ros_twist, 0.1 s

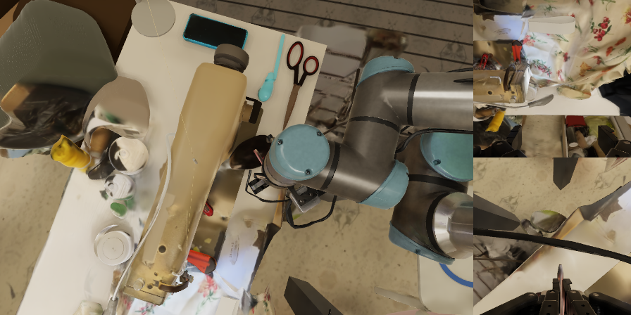R 305 -105 97, 2 0 -100, 64 77 1, 7. L 367 296 439, 49 -2 -87, 0 100 -2, 88. Camera 358 5 841, 5 -17 -98, -95 -30 0

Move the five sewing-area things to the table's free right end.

right_twist: {linear: {x: 0.051, y: -0.327, z: -0.067}, angular: {x: -0.23, y: -0.13, z: -1.08}}
right_gripper: {position: 0.000}
left_twist: {linear: {x: 0.000, y: 0.000, z: 0.000}, angular: {x: 0.00, y: 0.00, z: 0.00}}
left_gripper: {position: 0.088}
